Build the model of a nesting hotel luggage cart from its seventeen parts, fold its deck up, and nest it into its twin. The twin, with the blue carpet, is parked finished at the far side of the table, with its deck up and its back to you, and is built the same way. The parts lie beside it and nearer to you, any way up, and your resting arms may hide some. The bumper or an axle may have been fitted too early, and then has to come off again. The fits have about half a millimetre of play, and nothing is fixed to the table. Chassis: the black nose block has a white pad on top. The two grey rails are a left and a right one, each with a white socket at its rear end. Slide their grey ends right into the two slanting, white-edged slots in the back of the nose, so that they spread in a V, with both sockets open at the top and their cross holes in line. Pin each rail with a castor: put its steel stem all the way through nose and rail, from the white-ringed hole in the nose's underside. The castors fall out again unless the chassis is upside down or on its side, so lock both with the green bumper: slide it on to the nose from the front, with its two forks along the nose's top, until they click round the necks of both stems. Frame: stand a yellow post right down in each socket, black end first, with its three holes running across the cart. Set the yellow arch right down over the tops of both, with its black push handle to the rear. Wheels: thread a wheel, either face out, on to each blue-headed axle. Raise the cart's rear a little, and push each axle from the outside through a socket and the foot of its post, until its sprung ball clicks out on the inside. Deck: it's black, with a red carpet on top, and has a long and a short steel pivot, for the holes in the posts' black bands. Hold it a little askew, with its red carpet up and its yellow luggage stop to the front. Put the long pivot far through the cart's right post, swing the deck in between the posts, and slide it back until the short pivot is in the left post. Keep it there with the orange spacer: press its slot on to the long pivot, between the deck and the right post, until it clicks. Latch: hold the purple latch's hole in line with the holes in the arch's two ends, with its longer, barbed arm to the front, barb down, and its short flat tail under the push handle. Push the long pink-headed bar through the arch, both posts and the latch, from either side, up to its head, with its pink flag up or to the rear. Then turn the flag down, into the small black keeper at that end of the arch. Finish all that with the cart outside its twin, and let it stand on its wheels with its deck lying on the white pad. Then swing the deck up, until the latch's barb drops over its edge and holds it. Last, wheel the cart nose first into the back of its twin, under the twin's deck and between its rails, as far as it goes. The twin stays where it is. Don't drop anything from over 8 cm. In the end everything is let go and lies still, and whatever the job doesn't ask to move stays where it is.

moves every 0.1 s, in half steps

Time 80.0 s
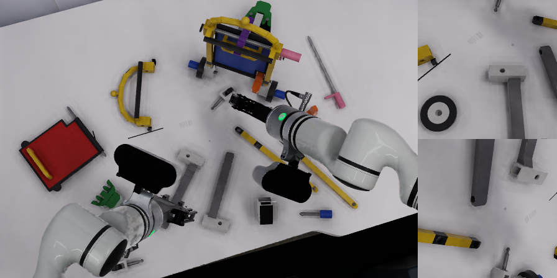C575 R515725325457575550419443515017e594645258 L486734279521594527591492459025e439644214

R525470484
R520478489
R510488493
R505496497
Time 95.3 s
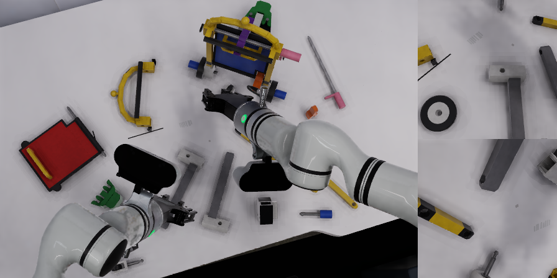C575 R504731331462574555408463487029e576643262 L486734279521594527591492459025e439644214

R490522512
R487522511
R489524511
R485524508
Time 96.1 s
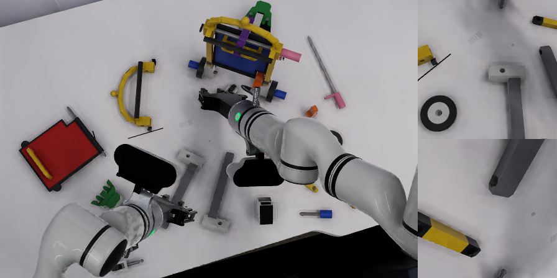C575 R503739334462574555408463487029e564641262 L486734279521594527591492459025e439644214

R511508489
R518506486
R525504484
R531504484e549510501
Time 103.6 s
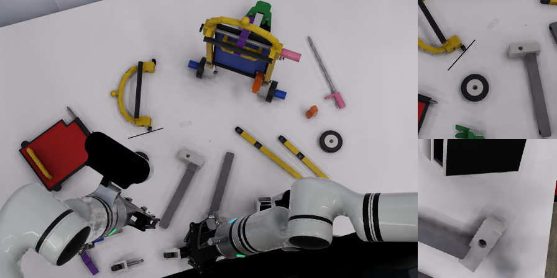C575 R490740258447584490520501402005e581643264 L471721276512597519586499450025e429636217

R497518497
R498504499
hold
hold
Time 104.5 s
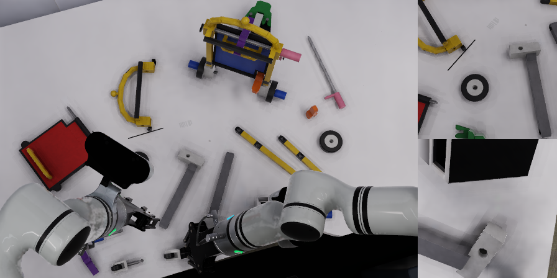C575 R490742258449585485522496402005e577641265 L471721276512597519586499450025e429636217

R498504499491498495496
R497502497491500495496
R499502498491496495496
R497502497490496497496
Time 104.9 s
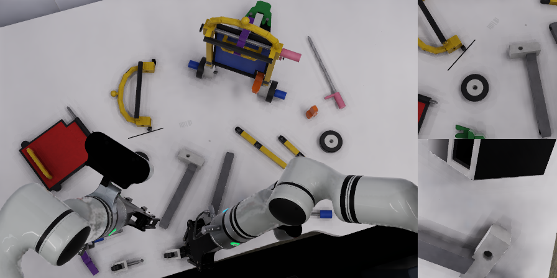C575 R490743258452585480524490403005e573640265 L471721276512597519586499450025e429636217

R497500497492500498496
R497500495e492492508
hold
hold
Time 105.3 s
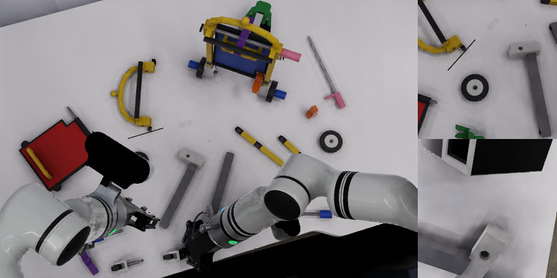C575 R490743257453585478523488404005e571640266 L471721276512597519586499450025e429636217

hold
hold
hold
hold
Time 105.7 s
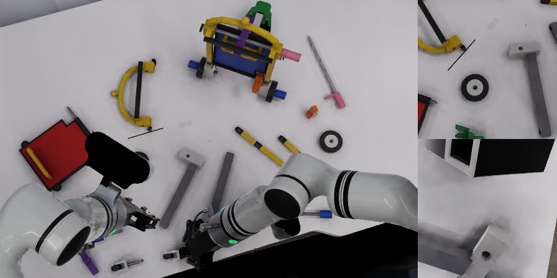C575 R490743257453585477523487404005e571640266 L471721276512597519586499450025e429636217

hold
hold
R500500500500500500514
R500500500500500500510
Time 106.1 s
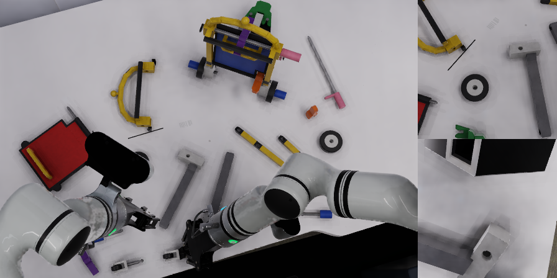C575 R490743257453585477523488404010e571640266 L471721276512597519586499450025e429636217

R500500500500500500507
hold
hold
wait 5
R507486504 L516492500503512497536
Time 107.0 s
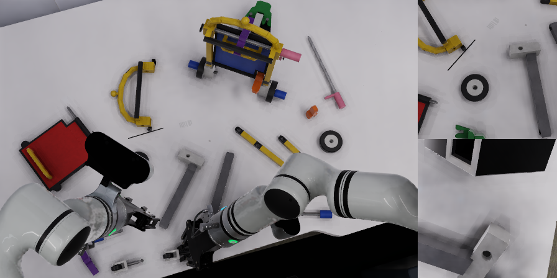C575 R490742257453585477523487404014e572639267 L471721276513597519585499448031e429635218

R516472509 L534482499505524495536
R530462512501504498500 L561468498510540493524
R542460514501510498500 L579460499515554492506
R562452517497520495500 L602476499522566489500
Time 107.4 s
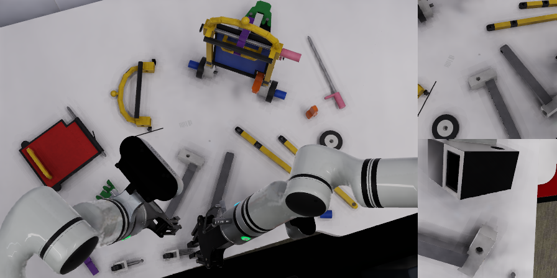C575 R496734259452585479516485402014e582635272 L485715276524595522564501423060e429634219

R580448520494530492500 L612496500528572489500
R602446522494538492500 L613536496530568490500
R614448521494544492500e635490469 L606566500532562490500
R623468522492548492500e637498440 L584576496527548493500
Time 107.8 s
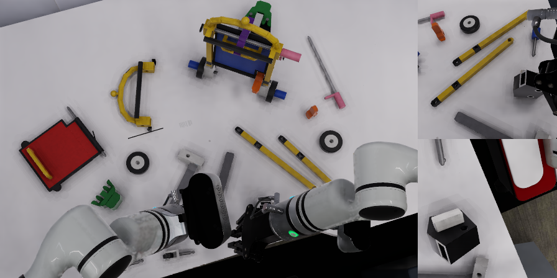C575 R515723263452587488487479403014e603630272 L506724275541587526521518404060e433638220

R628486517488552492500 L571566499522538494500
R615500513489548495500 L550548499516526496500
R598506513491542495500 L537532502511516497500e527516501
R569506507492530498500 L518514503507508498500e515510498
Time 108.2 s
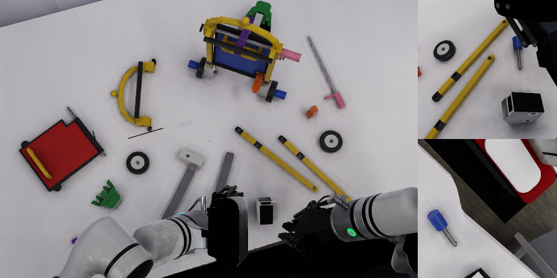C575 R536723266453588497457474414014e622628260 L516732275548584527504529404060e439641221

R548504505496520499500e536498454 L504506499
R520500501498510499500e517504469
R507502496 L496502501
R496498499
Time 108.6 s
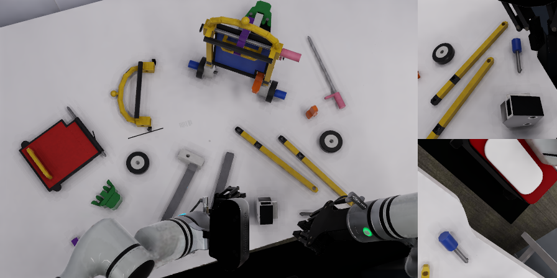C575 R540724266453588499451473417014e626628255 L516733275549583527504529404060e440641220

L496502501
hold
hold
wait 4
L518502501
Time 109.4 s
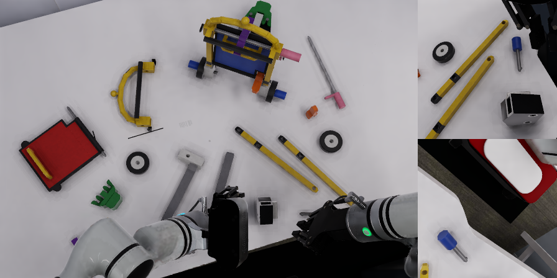C575 R540723266453588499451473417014e626628255 L516733275548583527504529404060e440642221

L537502502
L553502504
L550504508
L537512508
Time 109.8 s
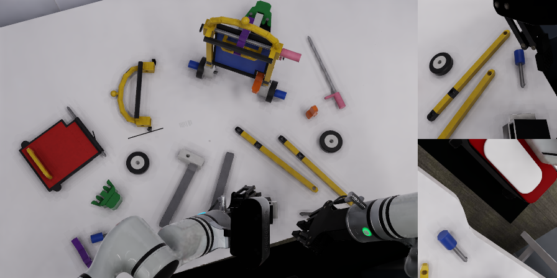C575 R540723266453588499451473417014e626628255 L524735276548583527504529404060e446644222

L528518510
L521520508498500499493
L521518506499500498493e521494522
L513510504501500498495e510494517
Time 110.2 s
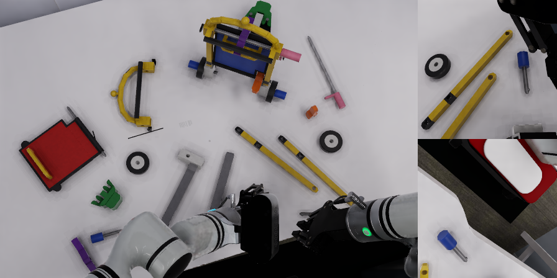C575 R540723266453588499451473417014e626628255 L528739277548583526504528404055e451644225

L505500504
L504498501500500500460
L504498501500500500460
L504498501500500500460
